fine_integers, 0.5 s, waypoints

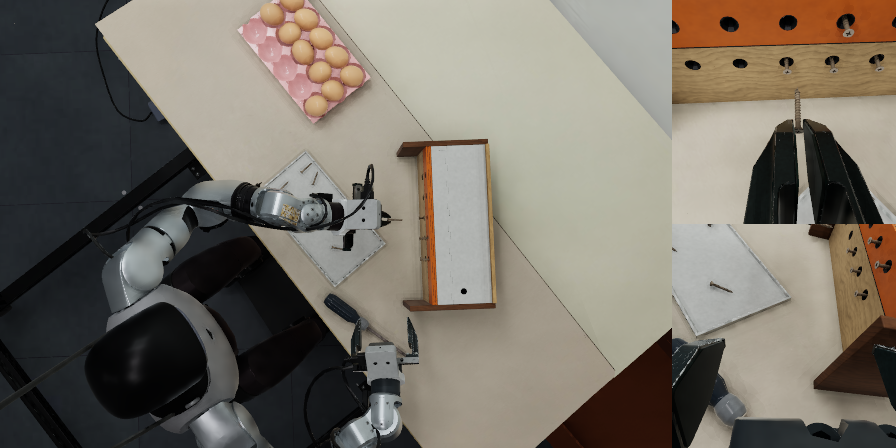R 282 -163 113, 50 71 -49, 85 -50 16, 82. L 390 -10 93, 68 -49 -54, -57 -82 1, 5. Camera 288 -3 1221, 2 3 -100, 83 -56 0
28166,-16327,11256,-20476,-13045,-13096,8180,39011,-1033,9335,24082,-7516,13083,538

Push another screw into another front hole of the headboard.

28163,-16324,11260,-20474,-13049,-13093,8180,40700,-2392,10414,24166,-7245,13366,0
